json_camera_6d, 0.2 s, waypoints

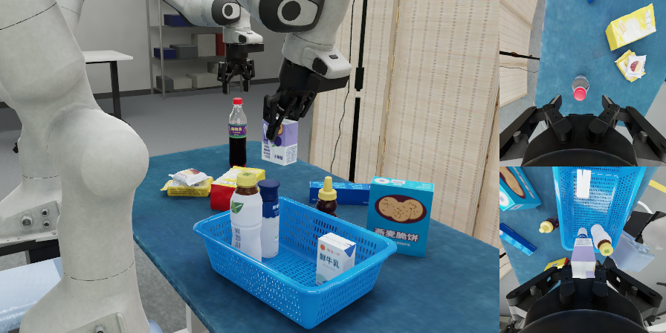R 62 -73 986, -25 81 53, -70 23 -68, 37. L -43 -248 1606, -1 95 32, -70 22 -68, 85. Camera 552, 1 -95 -33
{"right": {"position": [0.062, -0.073, 0.986], "rotation": [0.672, 0.539, -0.507, -0.696, 0.228, -0.681], "gripper": 0.037}, "left": {"position": [-0.043, -0.248, 1.606], "rotation": [0.717, 0.229, -0.659, -0.698, 0.221, -0.682], "gripper": 0.085}}

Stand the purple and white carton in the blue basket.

{"right": {"position": [0.058, -0.074, 0.951], "rotation": [0.712, 0.525, -0.466, -0.650, 0.243, -0.720], "gripper": 0.000}, "left": {"position": [-0.043, -0.248, 1.606], "rotation": [0.716, 0.229, -0.659, -0.698, 0.221, -0.681], "gripper": 0.085}}
